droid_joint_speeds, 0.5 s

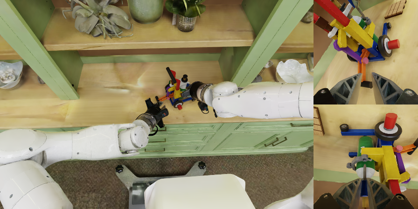R joints 37 -54 -61 -112 -46 2 25, 561 -120 140, 67 21 -71, -30 95 -1, 10. L joints 9 -44 28 -116 -52 24 34, 501 7 74, 75 -44 -50, -66 -43 -61, 15. Camera 85 53 809, 50 -2 -87, -5 -100 0

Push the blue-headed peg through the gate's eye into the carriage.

[-0.03, -0.03, 0.01, 0.05, 0.02, -0.05, -0.02, 1.00, 0.00, 0.00, 0.00, 0.00, 0.00, 0.00, 0.00, 0.82]
